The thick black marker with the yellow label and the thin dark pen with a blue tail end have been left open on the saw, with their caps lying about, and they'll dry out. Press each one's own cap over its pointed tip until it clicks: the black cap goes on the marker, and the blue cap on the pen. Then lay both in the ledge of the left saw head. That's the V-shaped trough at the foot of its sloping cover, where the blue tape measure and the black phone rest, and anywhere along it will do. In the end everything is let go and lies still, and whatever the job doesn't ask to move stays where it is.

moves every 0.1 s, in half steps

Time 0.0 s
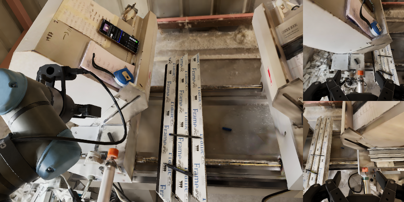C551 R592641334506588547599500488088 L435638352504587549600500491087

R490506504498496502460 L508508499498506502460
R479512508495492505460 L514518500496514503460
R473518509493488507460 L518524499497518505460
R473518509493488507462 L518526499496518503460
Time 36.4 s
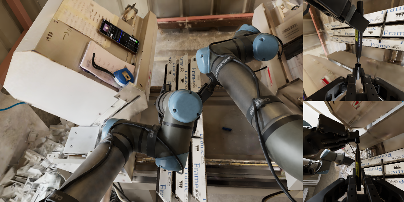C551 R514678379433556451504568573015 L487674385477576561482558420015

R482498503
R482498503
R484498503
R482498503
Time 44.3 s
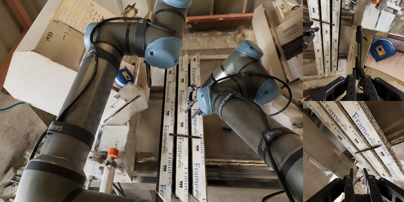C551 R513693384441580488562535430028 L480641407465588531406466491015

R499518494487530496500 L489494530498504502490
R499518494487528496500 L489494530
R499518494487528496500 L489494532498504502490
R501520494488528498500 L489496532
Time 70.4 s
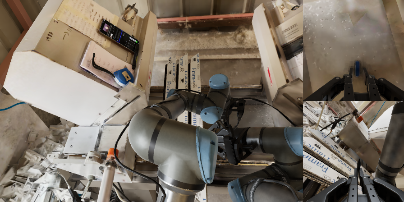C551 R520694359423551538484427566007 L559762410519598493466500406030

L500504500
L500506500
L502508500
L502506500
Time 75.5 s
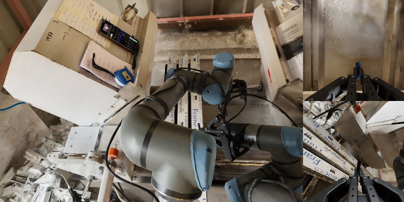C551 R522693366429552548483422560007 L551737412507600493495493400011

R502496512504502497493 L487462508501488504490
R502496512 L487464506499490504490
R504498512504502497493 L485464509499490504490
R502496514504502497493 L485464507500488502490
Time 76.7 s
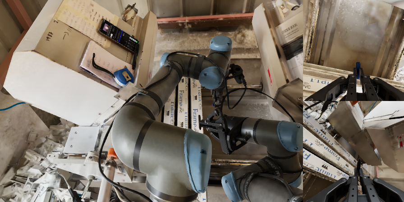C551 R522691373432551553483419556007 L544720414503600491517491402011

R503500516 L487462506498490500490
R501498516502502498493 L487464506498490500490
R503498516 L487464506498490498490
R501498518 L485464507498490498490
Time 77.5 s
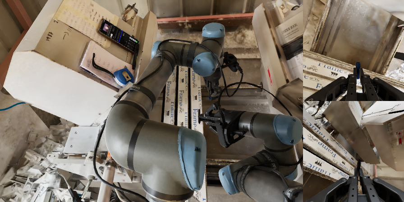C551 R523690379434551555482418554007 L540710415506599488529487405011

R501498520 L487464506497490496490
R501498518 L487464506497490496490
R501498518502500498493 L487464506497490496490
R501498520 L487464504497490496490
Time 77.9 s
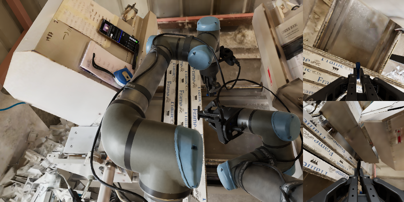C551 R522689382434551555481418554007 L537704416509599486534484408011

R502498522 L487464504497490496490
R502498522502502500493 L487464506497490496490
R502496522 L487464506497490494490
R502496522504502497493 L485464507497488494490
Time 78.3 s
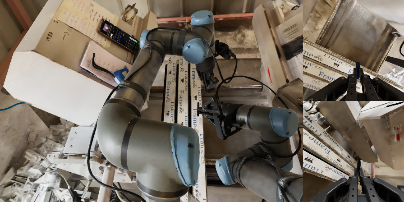C551 R522688386435550556482417553007 L535699417512598484540480410011

R504496524 L485462505497488494490
R502498522 L487464504497490494490
R502498524504500499493 L487464504495490495490
R502496522504502497493 L487464504495490495490
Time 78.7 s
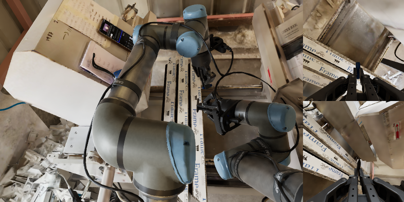C551 R523687390435550557481416551007 L533693417517597482545476414011

R504496524 L487464504495488495490
R502494524504502497493 L487468504497488494490
R502494524 L487464504497488494490
R502494524506502497493 L485464505497488494490
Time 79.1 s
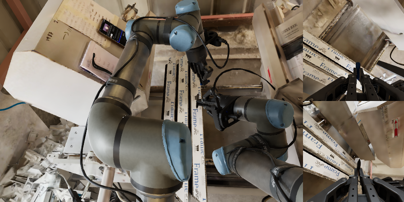C551 R523686394436549559481415550007 L530688418521596481550472418011

R504494526504504497493 L485464505495488495490
R504494526504504497493 L485464505495488495490
R502492524504502499493 L487464504495488493490
R504492524506504497493 L486468502495488493490
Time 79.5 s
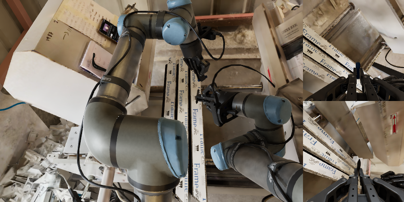C551 R523685399438548562481414548007 L528682418526594479555467423011

R504492526506504497493 L484466503495486495490
R504492526506504497493 L484464503495486495490
R502490526506504497493 L484464503495486495490
R506490525508504497493 L486464502495486495490
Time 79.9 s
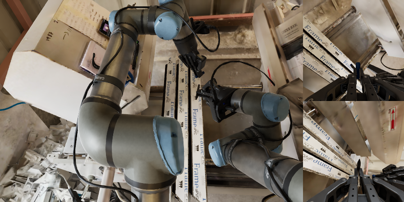C551 R524683403440547565481413545007 L525677419532592478560462430011

R505488528508504497493 L484464503495486495490
R504488526508504497493 L484464503495486495490
R505486528508506497493 L484464501495486495490
R503486528508506497493 L486464500495484495490
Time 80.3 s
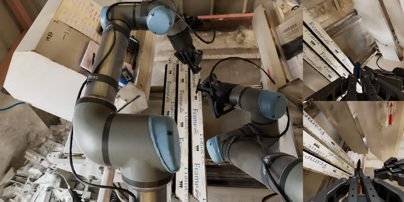C551 R525681408443545569481411542007 L523672419537590477565458437011

R503484528508504497493 L484464501495484495490
R502484526506504497493 L484466503495484495490
R502484526506504497493 L486466500493484495490
R503484528505504495493 L486468500493484495490
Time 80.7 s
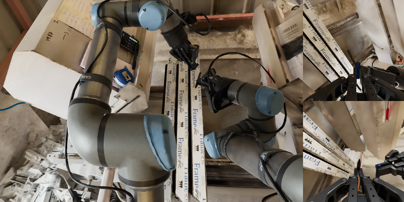C551 R525677413446543572480410539007 L520666419542588477570453446011

R501484528507504495493 L486466500493484495490
R501482528507504495493 L486468500495484495490
R500482526506504497493 L488468500495484495490
R500482526506502497493 L488472500495484495490
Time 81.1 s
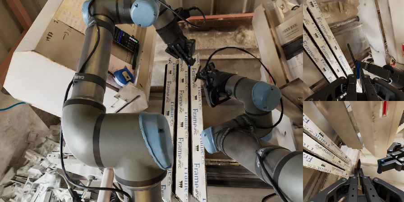C551 R525674418448541575479409536007 L518661419547586478573448455011

R498484527504502497493 L488474500493484493490
R499484529505502495493 L488472500493486493490
R498482527503502495493 L489474498493486495490
R496482527503500495493 L490474500495486495490
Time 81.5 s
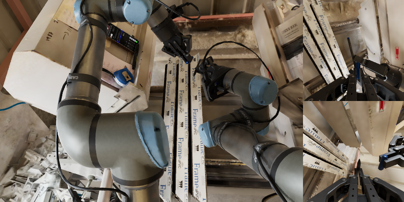C551 R525671423450540577478408533007 L516657419552583479575444465011

R496482525503500495493 L490476500495484495490
R496482527 L490478502495486495490
R496484527503500495493 L492480501493486495490
R494482527 L494480499493486495490
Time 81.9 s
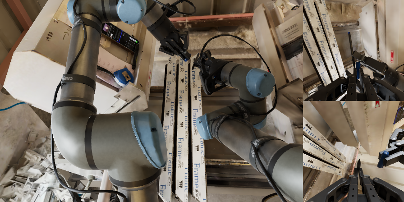C551 R524667428450540577476408531007 L515654419557580480576440474011

R496482525501498496493 L494478499495486495490
R496482525501498496493 L494478499495488495490
R496482525501498494493 L492480501495488493490
R494482525499496494493 L494482501495488493490
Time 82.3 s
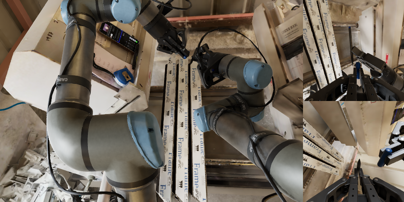C551 R522663432450540577473409530007 L514651419561577482575436483011

R494482525499496494493 L494484501495486495490
R494482523499496496493 L496484501495486495490
R494482523499496496493 L494484501495488495490
R493482521499494496493 L496484501497488492490
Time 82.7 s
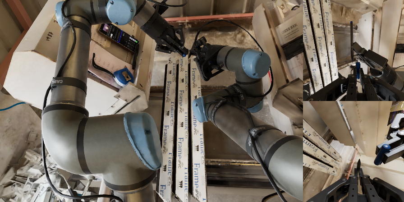C551 R521660436449542575469410530007 L513649420565574485574433491011

R493484521499494494493 L496486501497490494490
R495484519499496496493 L496486499497490494490
R497486517499496496493 L496488501497492496490
R496488513497496496493 L498490498497492496490
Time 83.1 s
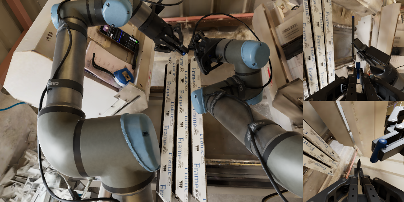C551 R520657440447544573466411529007 L513647420569571487572430497011

R496490511497496496493 L498490500497494496490
R498488511498496498493 L498492500497494496490
R498490511500496498493 L498492500497494496490
R500490510500496498493 L498492500497494496490
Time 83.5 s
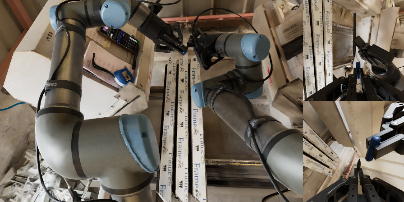C551 R519654441446545571465411529007 L513646420571570488570429501011

R497492509497496496493 L498492500
R499494506 L498492500500496498490
R499494506 L498494498500496498490
R499496506500498498493 L498494498
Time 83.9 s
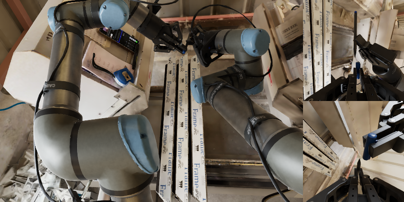C551 R518653442445546570463412530007 L513646420572569489569428503011

R499494506 L498494500500496498490
R501498504 L500494500
R501498504500498500493 L500494500
R501498504 L500498498500498498490
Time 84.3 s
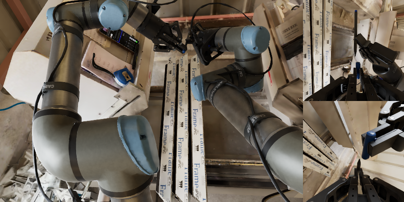C551 R518652443445547569462412530007 L513645420573568490569427504011

R501496504500498498493 L500498500
R501496504
R501496504498498498493 L500498500498498498490
R501496504
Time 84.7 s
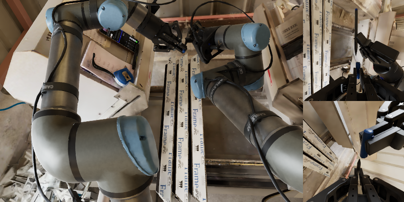C551 R518651444444547568462412529007 L513645420573567491568427505011

R500498502 L500500500
R501498504500498498493 L500500500500498498490
R501496504
R501496504 L498498500498496498490
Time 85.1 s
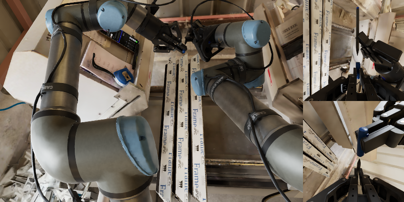C551 R517650444443548567461413530007 L513645420574566491567426507011

R500498502 L500496500
R501496504500498498493 L500496500
hold
hold
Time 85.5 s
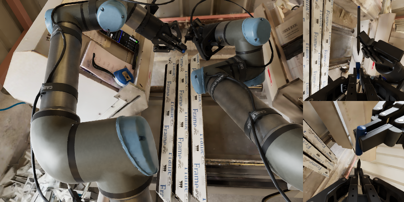C551 R517649445443548566460413529007 L513645420574566491567426508011

hold
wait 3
R498500488498502502493
R498496478
R497494470498504502493
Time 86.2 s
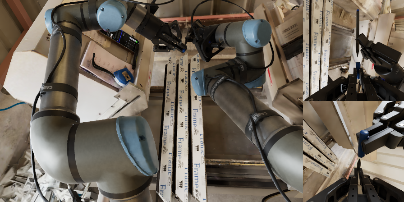C551 R518650442443549566461413531007 L513644420574566491567426508011

R496492474
R496494476498502502493
R494492479
R494494479
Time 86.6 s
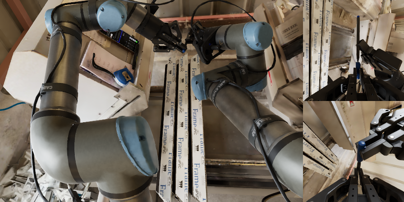C551 R517649439444549567462413532007 L513644420574566491567426508011

R495494481
R495494483
R495494485
R496496487
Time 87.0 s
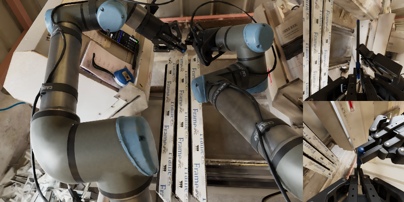C551 R517648436444549567462413532007 L513644420574566491567426508011

R496496488
R496496488
R496496488
R496496488
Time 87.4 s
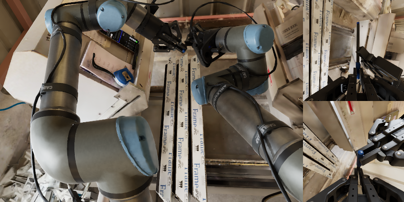C551 R516647434444549567462413532007 L513644420574566491567426508011

R496496490
R497496492
R497496494
R497498494
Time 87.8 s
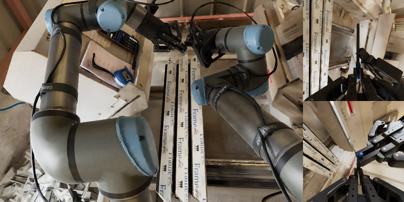C551 R516647433444549567462413532007 L513644420574566491567426508011

R497496492
R496496490
R497496492
R497496492
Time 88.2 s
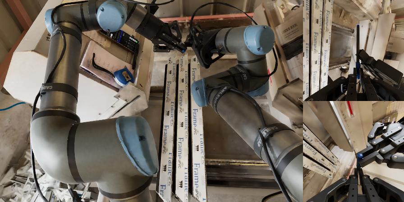C551 R516647432444549567462413532007 L513644420574566491567426508011

R497496492
R496496490
R497496492
R497496492
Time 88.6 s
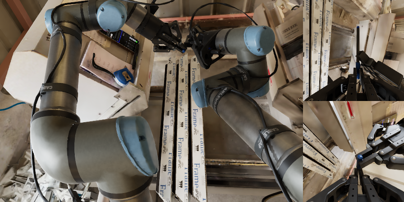C551 R516647432444549567462413532007 L513644420574566491567426508011

R497498494
R497498494
R497498494
R497496496
R497496496
R497496496
R497496496
R495496497
R495496497
R497496496
R497496496
R497496496
R495496497
R495496497
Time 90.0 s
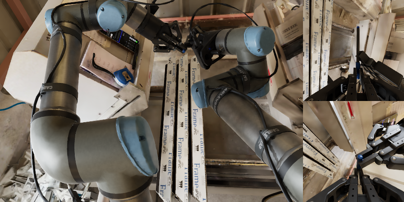C551 R516647431444549567462413532007 L513644420574566491567426508011

R497494496500500502525 L498496502
R497492496500500502525 L498494502
R497490496500500500525 L498492502
R497492496500500500513 L498496500
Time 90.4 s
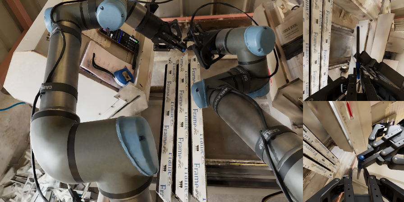C551 R516646431444549567463413532032 L513643420574566491567426508011

R498490498 L498496502
R498488498 L498498502
R504484489 L500498502
R511482482
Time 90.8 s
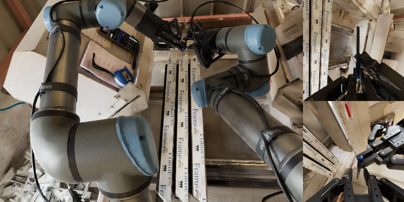C551 R516644430444549567463413532032 L513642420574566491567426508011

R516480475
R517484479
R517486479 L489502506503500506490
R521488480 L480502511507500515490
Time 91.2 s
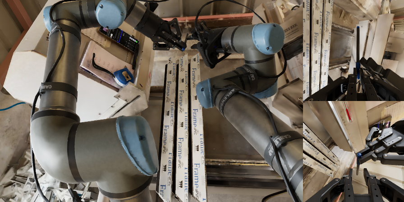C551 R519642427444549567463413532032 L512642420573568492568427507011

R523486478 L470502517510502521490
R516488485 L480500513507502515490
R514492488 L482500511507502515490
R514494489 L480500513507502519490
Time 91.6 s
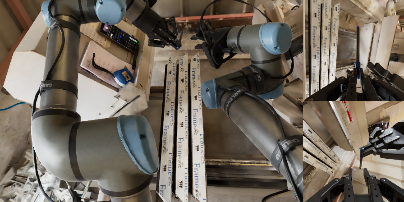C551 R523640424444549567463413532032 L507642423565576495576435503011

R520492487 L472500517508502525490
R518494489 L471500519508502523490
R518494489 L472500517510502523490
R517496491 L472500517510502523490
